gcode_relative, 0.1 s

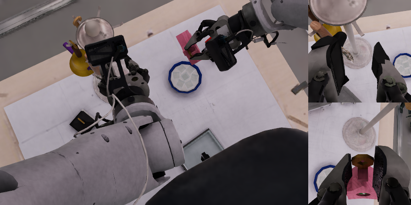R 424 -175 319, 13 84 -53, 91 11 40, 23. L 442 -8 413, 81 -11 -57, -14 -99 0, 26. Camera 195 35 1134, 19 -10 -98, -45 -89 0

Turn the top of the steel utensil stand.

T1 G91 G1 X8.4 Y3.8 Z9.6 A2.3 B1.7 C-2.5 S8.0
T2 G91 G1 X0.0 Y0.0 Z0.0 A0.0 B0.0 C0.0 S26.3
